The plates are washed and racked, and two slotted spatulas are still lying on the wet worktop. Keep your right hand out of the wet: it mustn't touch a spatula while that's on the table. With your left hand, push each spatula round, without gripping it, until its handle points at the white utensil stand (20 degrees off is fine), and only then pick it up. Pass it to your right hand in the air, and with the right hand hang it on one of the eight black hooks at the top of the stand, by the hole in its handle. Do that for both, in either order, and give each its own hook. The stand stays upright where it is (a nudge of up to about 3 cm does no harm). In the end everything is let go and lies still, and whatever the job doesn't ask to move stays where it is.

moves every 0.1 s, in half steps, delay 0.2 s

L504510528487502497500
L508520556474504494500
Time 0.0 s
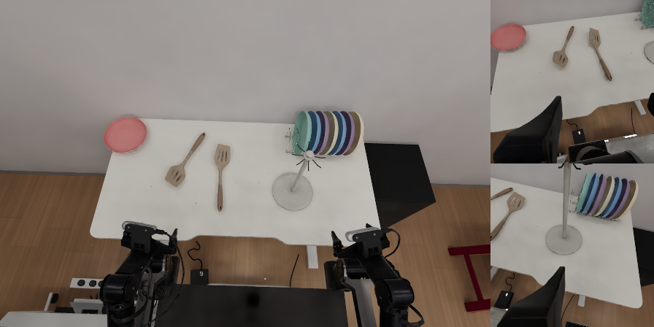C562 R583706302493564577598489519100 L439708303511567573598503483100

L509520559474502494500
L517522564474500494500
L521528567472500496500
L525528564474502496500
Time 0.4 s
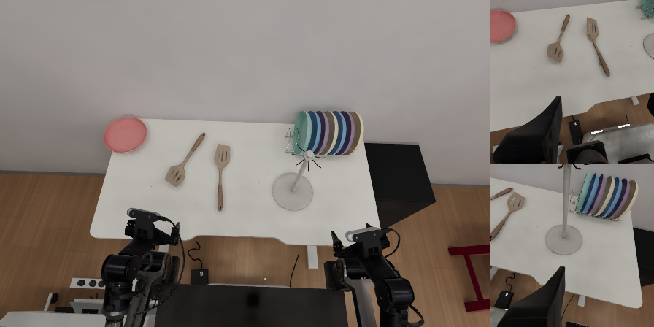C562 R583706302493564577598489519100 L440712313514578561598498481100

L533530564474502496500
L539534565474498496500
L538536567475496497500
L540534569477496499500
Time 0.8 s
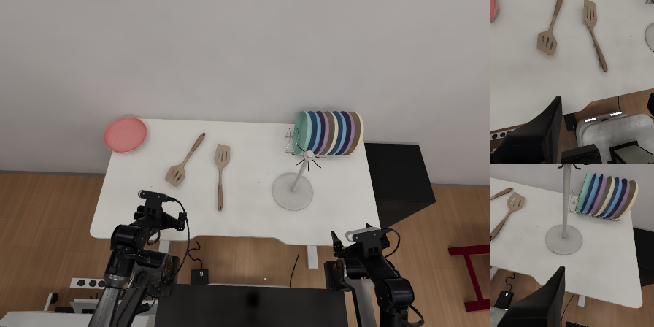C562 R583706302493564577598489519100 L445718320516587547598493479100

L546536568477496499500
L551540564477496499500
L553544562480494501500
L553546560480494502500
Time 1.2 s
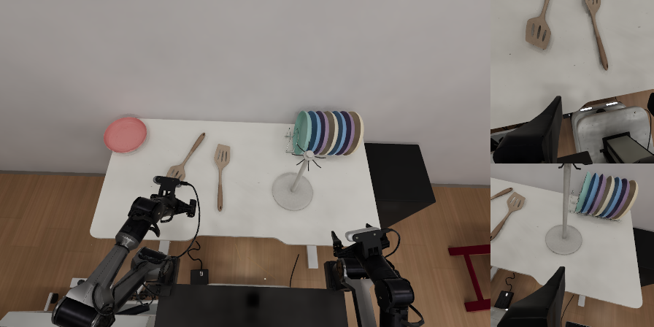C562 R583706302493564577598489519100 L452727331515594532598491483100

L552548558482494502500
L552552556482492504500
L551552554484492504500
L550554550484492504500
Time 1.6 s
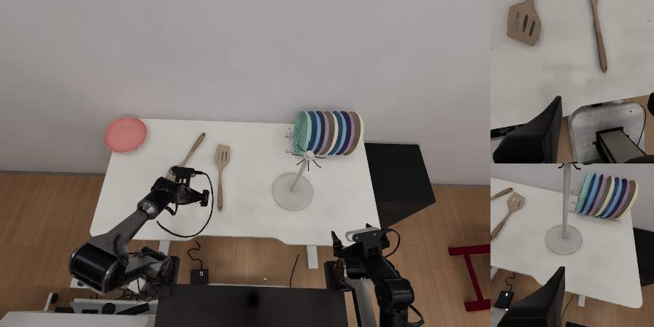C562 R583706302493564577598489519100 L460736339511598519599492487100

L552556548485492505500
L551560546487492505500
L551560546487490505500
L549562544489490505500
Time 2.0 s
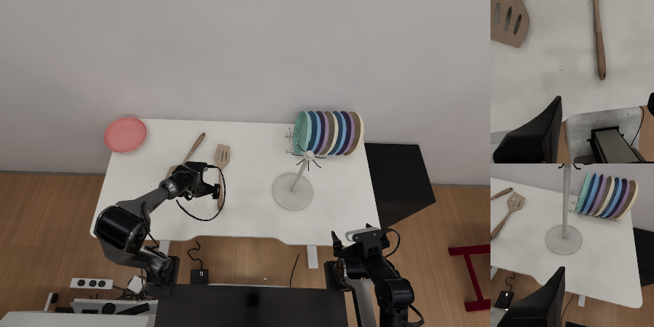C562 R583706302493564577598489519100 L467747346507599510599494492100

L550562542489490505500
L548560538491490504500
L535542529495492503500
L528536524497494503500
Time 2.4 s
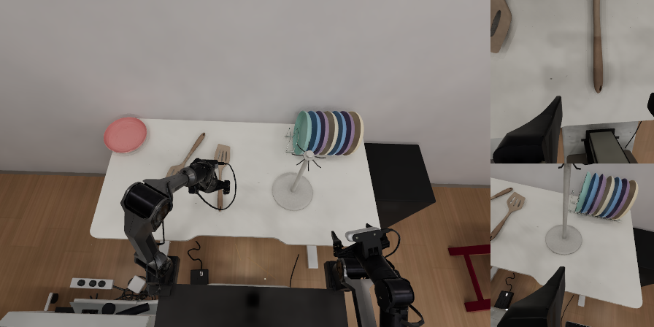C562 R583706302493564577598489519100 L474756351503600503600497497100

L525530521497494503500
L525530521497494503500
L522526517497494503500
L520522514
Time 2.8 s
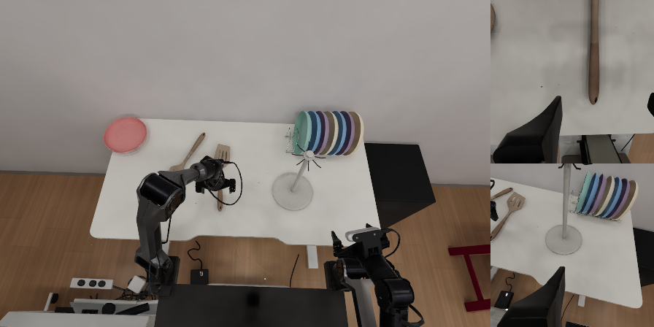C562 R583706302493564577598489519100 L478763355501600501600499500100

L514518509
L514514509498498502500
L512514508
L512514509498496502500
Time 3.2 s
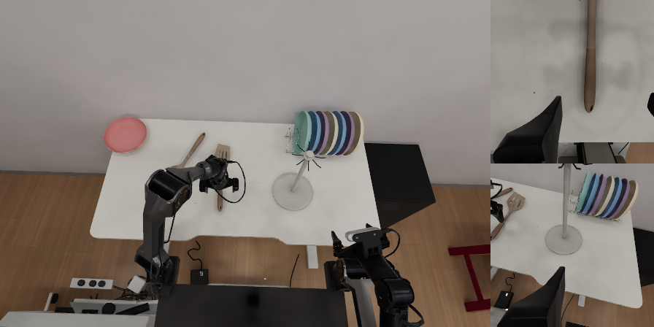C562 R583706302493564577598489519100 L480765356501600500600499502100

L512512508
L510508506
L507504505
L505500503
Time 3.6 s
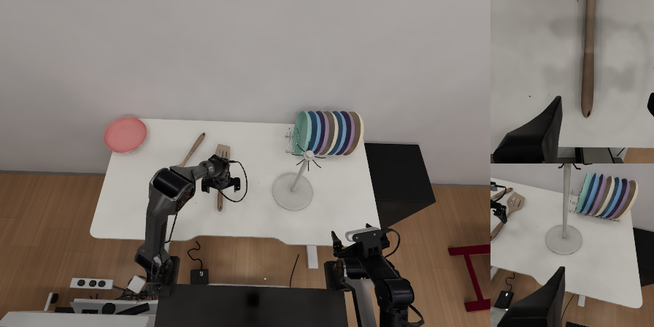C562 R583706302493564577598489519100 L481767357500600500600500503100

L504500501
L504500501
L504500501
hold
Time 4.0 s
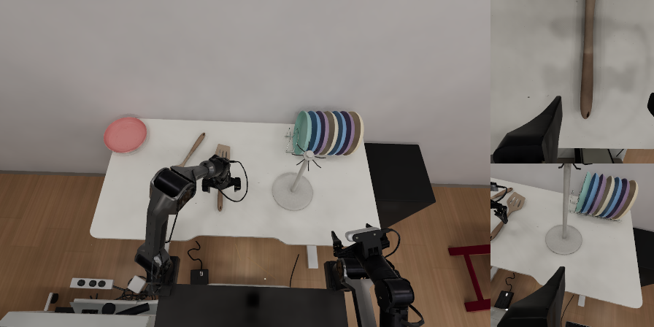C562 R583706302493564577598489519100 L482768357500600500600500503100

hold
hold
hold
hold
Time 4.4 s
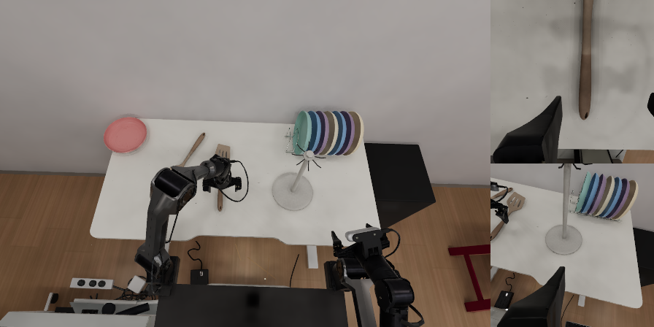C562 R583706302493564577598489519100 L482768358500600500600500503100

R495502505490506510500 L500530502498486500500
R490504510480512521500 L501560504498474500500
R490502510482512520500 L501554506498476500500
R484498512481514525495 L504558509502472498500
R481496515478516528495 L507564515503468497500
R475496518473518533495 L533552517503472497500
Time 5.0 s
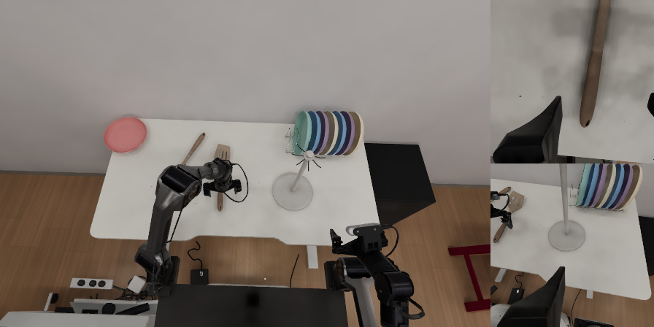C562 R582707303491570571599499513098 L482776356498600497599502515100

R473498518471520535500 L555532516502478498500
R469498519471522535500 L575508522503476495500
R468496520471522535500 L584498526503470495500
R464494521471522535495 L570496529500460498500
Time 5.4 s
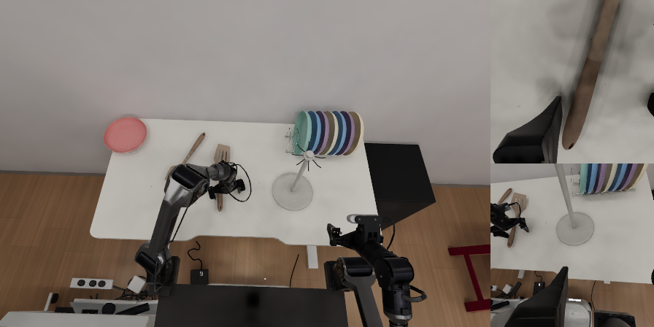C562 R579708306485579560598519501094 L489783360499600499596501529100

R462496521469522536494 L557498532500452498500
R459496519469522534494 L540498534498450498500
R455496520468524532500 L533498536498448498500
R452494523468524532500 L527496537498448498500
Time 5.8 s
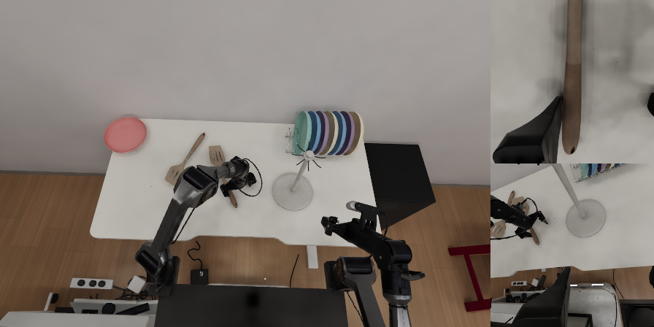C562 R572708308473585546591538483087 L500784366500600500585500553100

R455492529472528529500 L525496539498448498500
R454490531474528529494 L522496542498448498500
R447488528472526531494 L519498547497448497500
R441488528470526531494 L517496558497450497500
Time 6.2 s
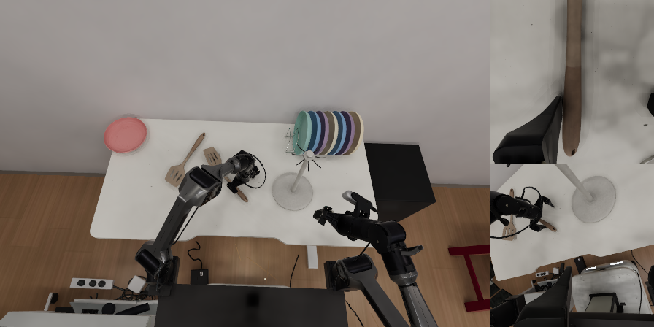C562 R565708311466587535581546463082 L505783373500600500567500574100

R439486528470524531500 L517496566497452497500
R436486527470526531500 L513496557498464498500
R434486527468526532500 L508496545498474498500
R432486526468526530495 L478496519498478498492
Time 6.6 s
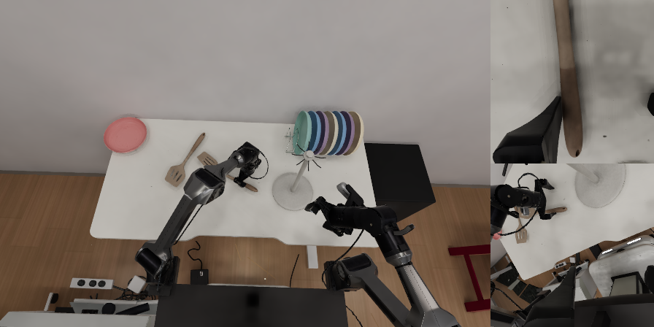C562 R557708314457587525568550446078 L508784382500600500550500587100

R430484526468526530495 L451494501498478498492
R428482527468526530494 L432494491498474498488
R427482529467526528500 L427490494500472498492
R430482528469524526500 L431490495501474496489
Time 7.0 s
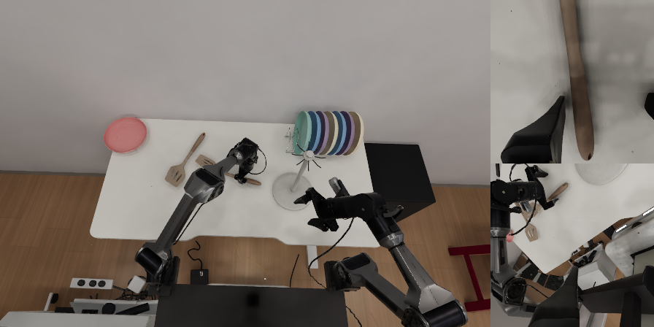C562 R545706317445582515550546427071 L502784383499600498539502592087

R440484526474522522500 L442488499501478496492
R450486522478520519500 L453486500503482495495
R465490516487514513500 L474488502503486495500
R471490515488512511495 L478490501503488497492
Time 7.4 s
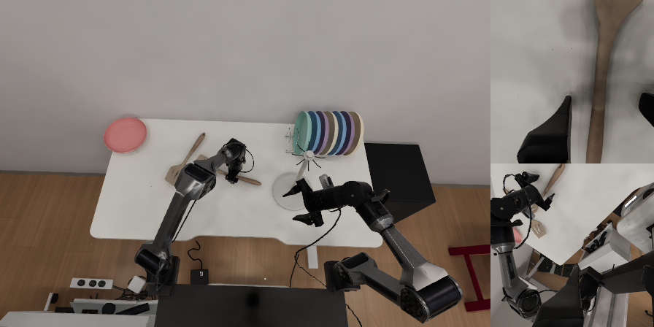C562 R536705320438578509536538415070 L492783382499600498528502596078

R473492514490510509495 L480490501502490498492
R473492514490508509500 L478490501502490498500
R474492514490508509500 L478490501501490496500
R476492514492508508500 L478490503502490498500
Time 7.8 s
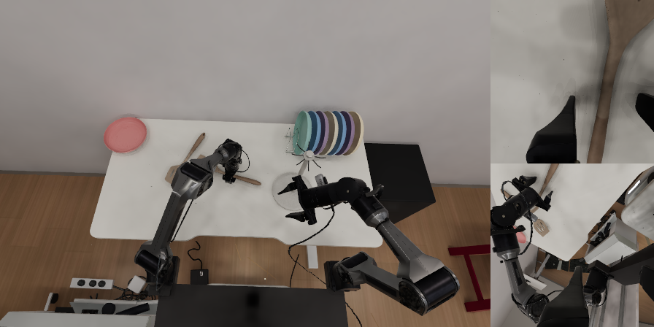C562 R533704321436576508531535411065 L489782381499600498525502597070

R476492514492508508500 L478490503502490498500
R476492514492508508500 L480490501502490498500
R480492511494506508500 L486492501503494497500
R486494509495504505500 L490492502503496497500
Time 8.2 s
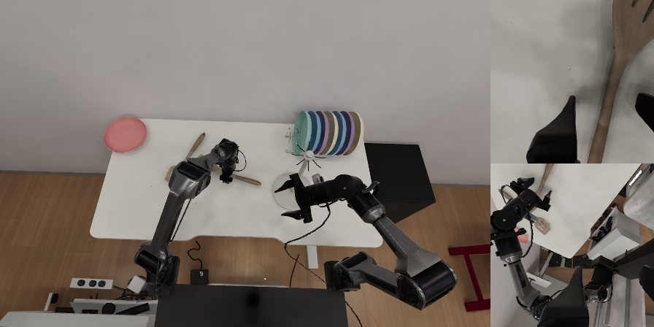C562 R530704322434575507527532409065 L486782381499600498521502598070

R492496508 L495492503
R494496508 L497492505
R494496508 L495492505
R493496506 L495492505
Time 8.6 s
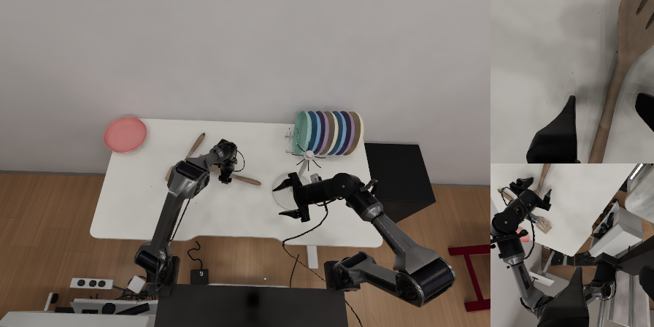C562 R529703322433574506525531408065 L486782380499600499520501598070

R495498505 L497494503
L498496502
hold
hold
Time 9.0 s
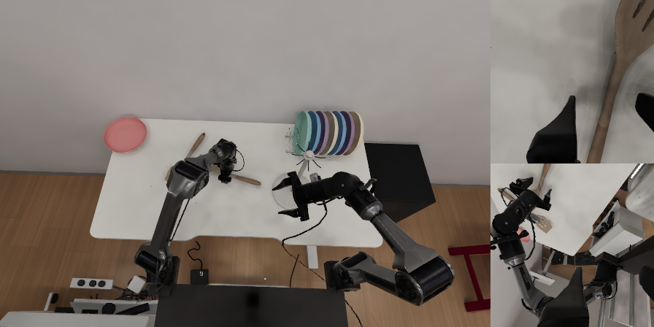C562 R529703323432573506525530408065 L485781381500600499520501598070

hold
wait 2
L508506500500506498491
L513510501500510498491
L517512502500514500495
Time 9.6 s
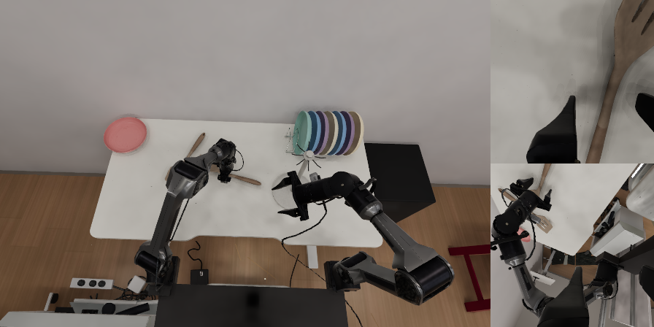C562 R528703323432573506525530408065 L485781381500600499519501598066

L515512503500512500500
L517514502500512500490
L519516502500514500490
L521518501500514500495
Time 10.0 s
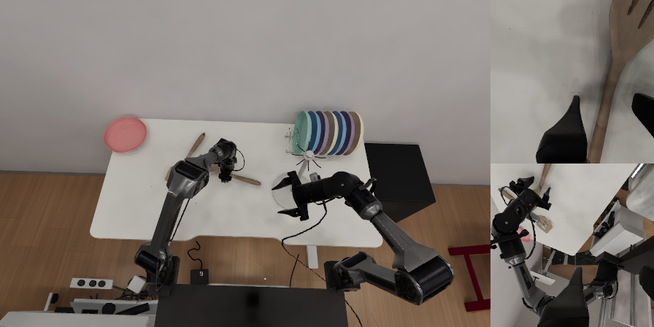C562 R528703323432573506525530408065 L487782382501600499524500597055

L521518501500514500500
L516514500500512500486
L513510501500508500487
L510508500500506500493
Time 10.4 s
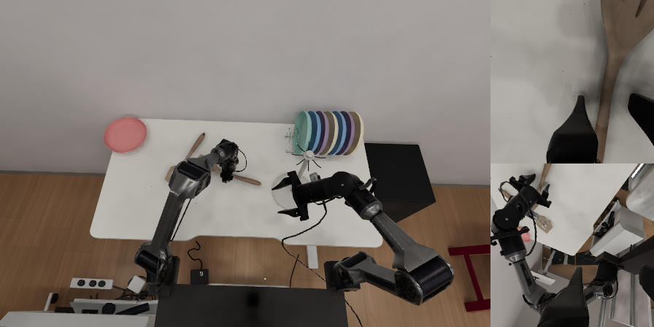C562 R528703323432573506525530408065 L488783382501600500528500596046

L510508500
L508506498
L508506498
L508506498500504500488
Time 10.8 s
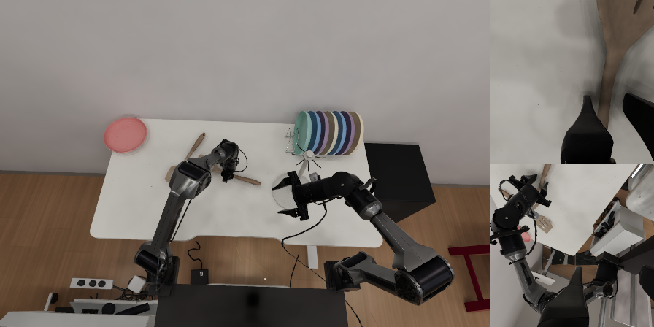C562 R528703323432573506525530408065 L489784382501600500529500596039

L504504499500502500488
L502502500500500500493
hold
hold
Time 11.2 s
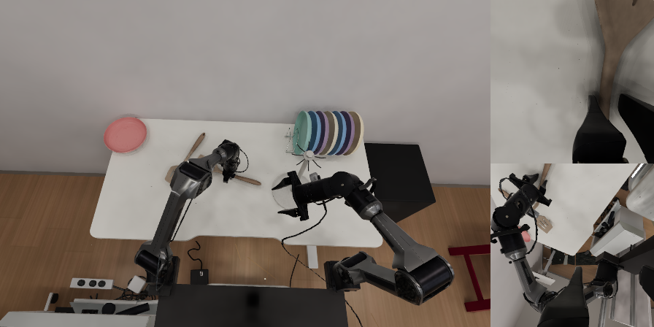C562 R528703323432573506525530408065 L490784382501600500531500595028

hold
L500502500500500500473
L500502498498500500473
L500502500500500500487
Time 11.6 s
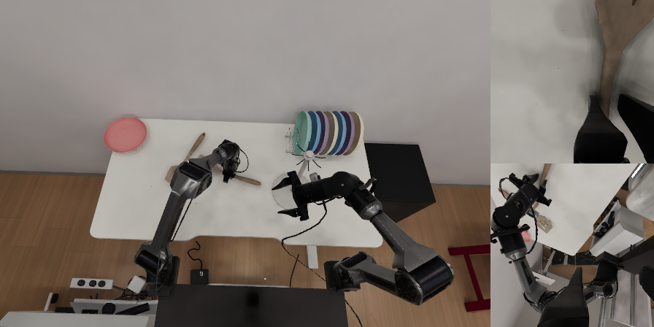C562 R528703323432573506525530408065 L490784382501600500531500595013

L500502498500500500487
L500502498498500500487
hold
hold
hold
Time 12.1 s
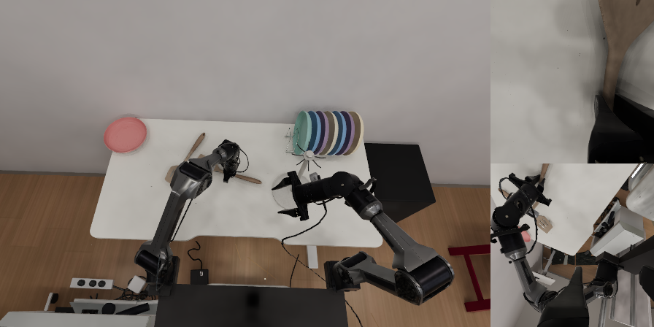C562 R528703323432573506525530408065 L490784382501600500531500595013

hold
R491500504491508504500 L497472497
R479500509482516510500 L497442497
R476500512480518511500 L497434497500500500490
R474500514480518511500 L495412497508506500490
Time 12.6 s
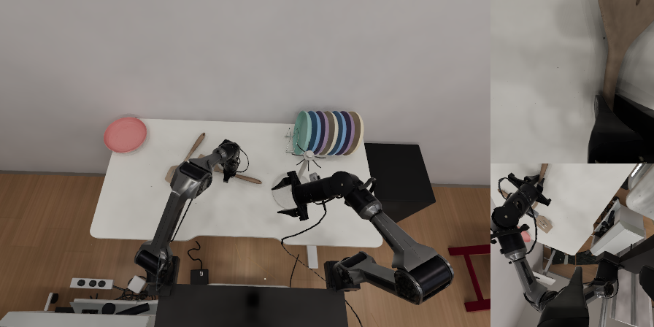C562 R527703324431572505521527406065 L489783381501600498531501595013

R474500514478518511500 L495400495515510501490
R474500514478518511500 L492404492517512502490
R474500514478520511495 L490402492521516503490
R473500514478520513495 L488400492525518503490
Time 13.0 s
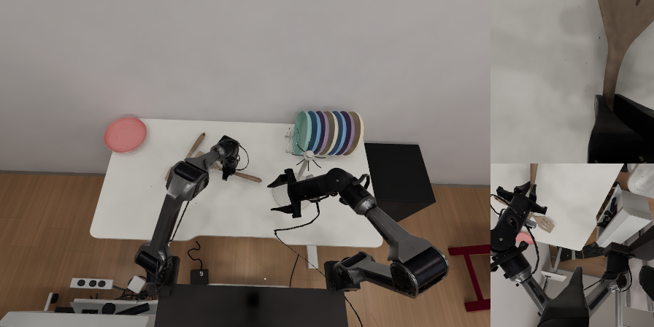C562 R523704326428569504510516402065 L489771380501600502533498594013

R473500516478520513500 L487402495527518502490
R473500518476518512500 L487400495531520499490
R473500518476520512500 L486398491533520499490
R475498518476518512500 L486402491531520499490
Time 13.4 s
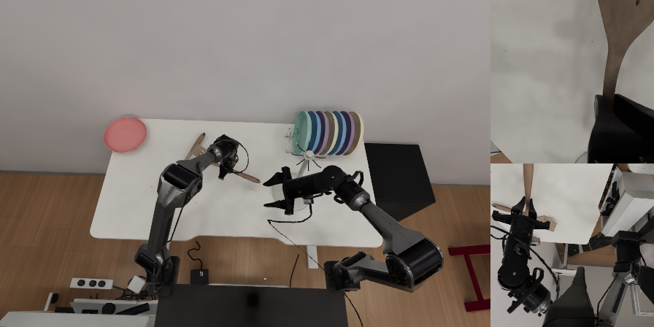C562 R519704328424565504498504400061 L487758377500599511542490590013

R474500520476520512500 L485402489531520499490
R474500522476520512500 L482400486533520499490
R474500522478520511500 L482404486533520499490
R475500524476520512500 L482402484533520499490
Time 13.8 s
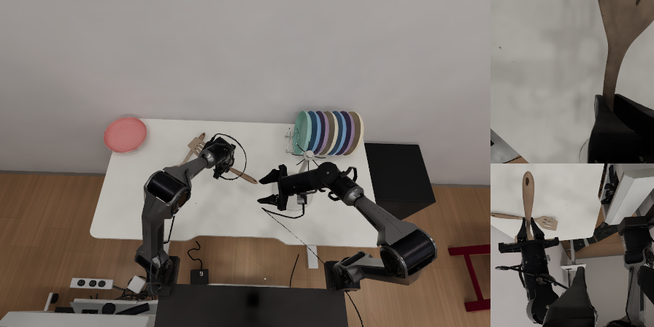C562 R514704332421561504487490401061 L485744373502597524550478584013

R473500527476520512500 L481402482534520498490
R475500524476518512500 L481408482533518499490
R475500526476518512495 L481406480534518498490
R475500526474520514495 L481404478534518496490
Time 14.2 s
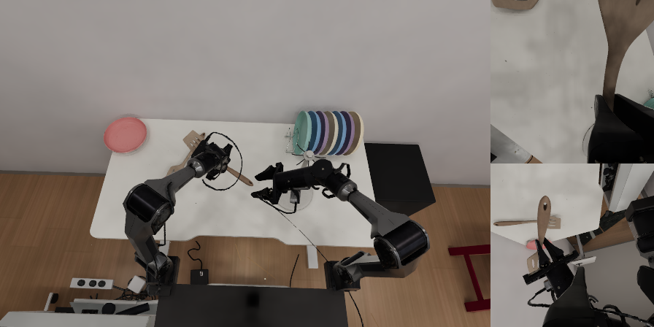C562 R510705337417556506476475406060 L481730369506592539559465573013

R477500526476520512500 L483412479532518497490
R479500525478518511500 L486416483532516495490
R481500523482516510500 L488424484530514495490
R482500520484514510500 L491430488528514496490
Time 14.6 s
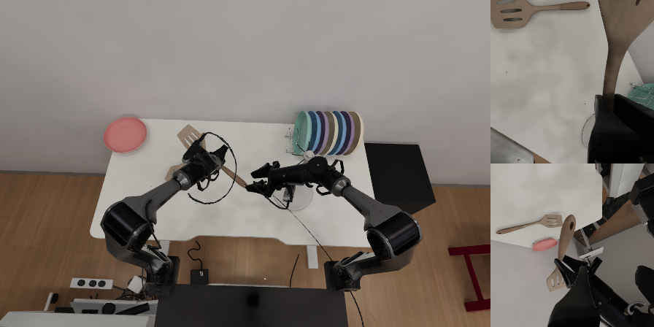C562 R507706341415553508469464412056 L479719365510586549563456564013

R485500516485510507500 L493438489524512497490
R489498513487508507500 L494446493522510497490
R491496506491506504500 L497458497518508498490
R492498508491506504500 L498470500514506497490
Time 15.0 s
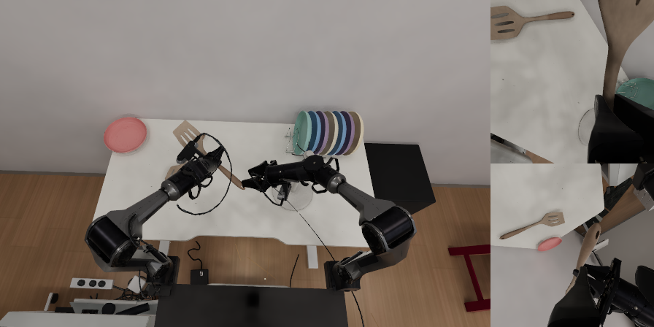C562 R504706344414550510464455418056 L477711362514581557566449555013

R490498510489508507500 L501476504510504498490
R489498513487510507500 L501478504508502498490
R486498511487510507500 L499480504508502498490
R486498511487510507500 L499480504508502498490
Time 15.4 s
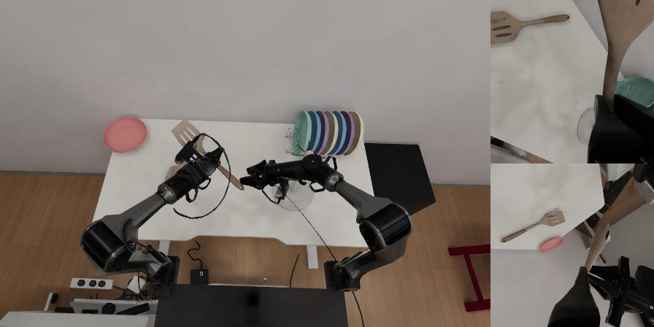C562 R503707346413548511462450422056 L477710362515580558566448554013

R488498511489508507500 L501482504508502498490
R493498506493504504500 L501486504506502499490
R497496503 L501492504
R498496498
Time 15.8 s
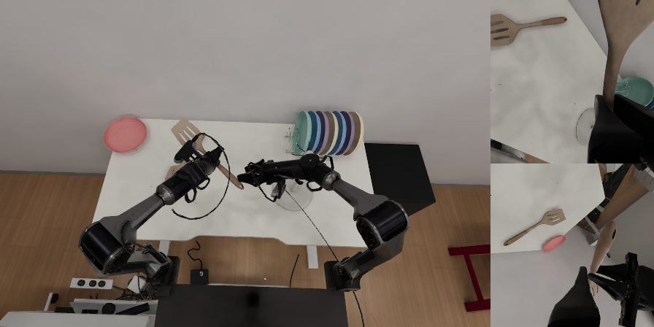C562 R501707348413547513460445427056 L477708362516578561567446552013

R500496498
hold
hold
hold
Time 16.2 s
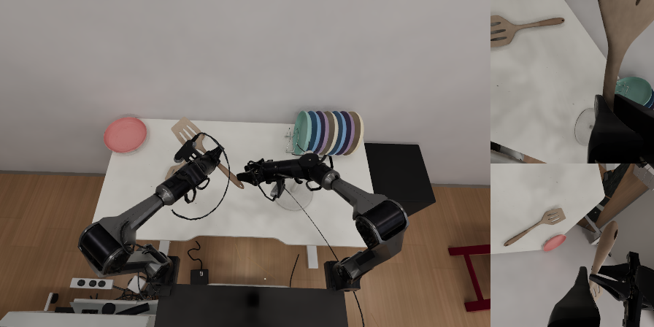C562 R501707348413547513460445427056 L477708362516578561567446551013

R479510499498500502500
R461518499501498504500
R463518500
R466516506
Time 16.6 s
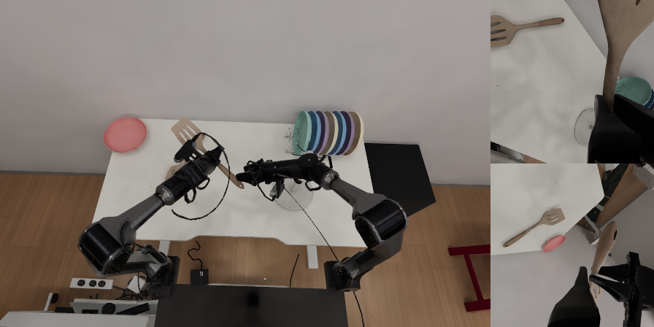C562 R497709347412546512461443427056 L477708362516578561567446551013

R469514507
R469512507
R477510505
R481508506
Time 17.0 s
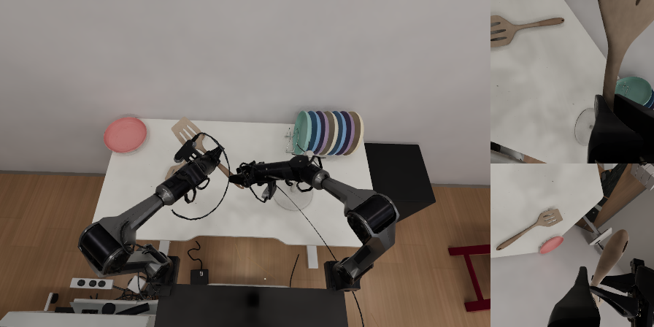C562 R492711348412546512461443427056 L477708362516578561567446551013

R485506505
R485506505
R482506504
R482506504
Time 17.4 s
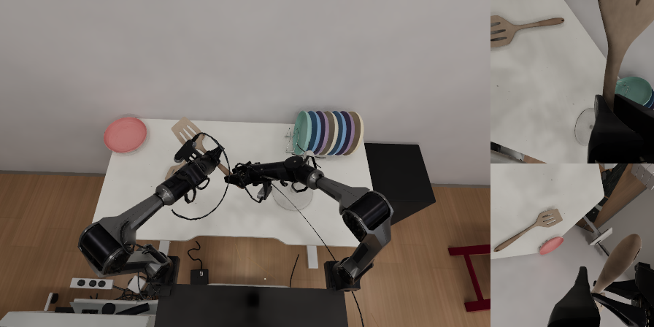C562 R489713348412546512461444427056 L477708362516578561567446551013

R482506504
R489504505502502502487
R495502503502502502487
R498500502502500502493
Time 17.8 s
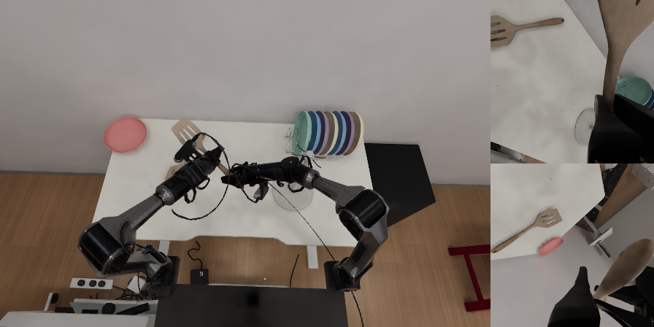C562 R487714349412545512461444427047 L477708362516578561567446551013

hold
hold
hold
R500500500500500500491
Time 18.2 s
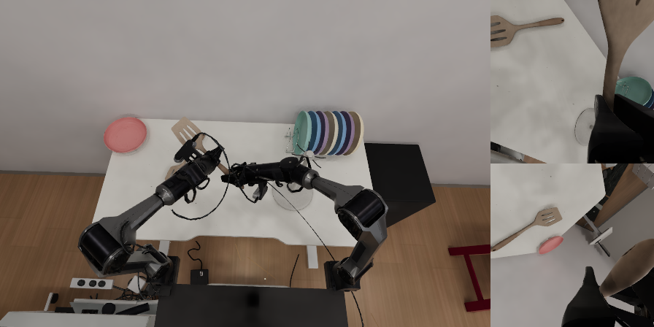C562 R487714349412545513461444427042 L477708362516578561567446551013

R500500500500500500491
R502500500500500500495
hold
hold
hold
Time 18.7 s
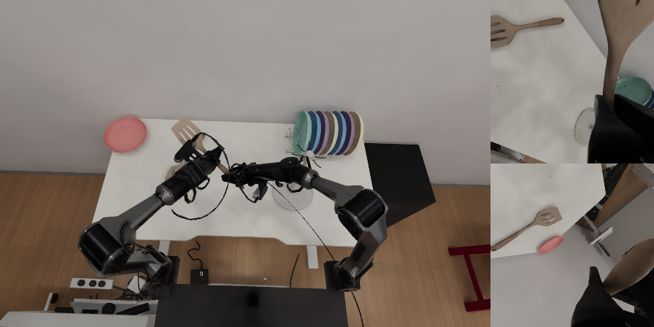C562 R487714349412545513461444427035 L477708362516578561567446551013

R500500500498500500466
R500500500498500500466
R500500498500500500480
R499498496500500500481
R500498498500500500481
